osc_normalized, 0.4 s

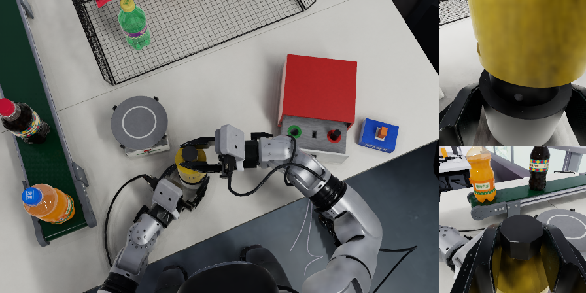R 301 9 166, 26 96 -10, 97 -26 -1, 29. L 301 3 29, 65 -74 -18, -75 -66 0, 62. Camera 78 4 941, 28 -7 -96, -25 -97 0

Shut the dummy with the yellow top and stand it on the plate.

[0.011, -0.006, -0.021, 0.000, -0.002, 0.006, 1.00, 0.006, 0.001, 0.007, -0.003, -0.006, 0.006, 0.48]
